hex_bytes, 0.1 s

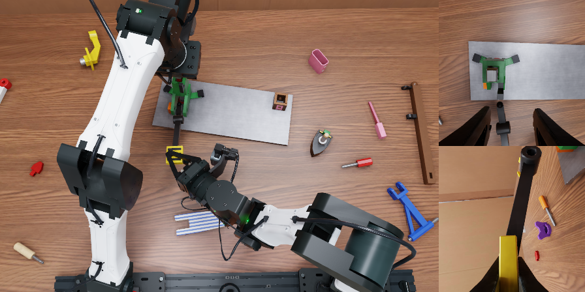R -99 774 241, -71 15 69, 8 99 -14, 11. L -76 707 419, 13 96 24, 99 -9 -14, 36. Camera 912, 0 95 33, 100 0 0

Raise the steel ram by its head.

7E1821825814816816FFF8027EC80480B7FE8029F3
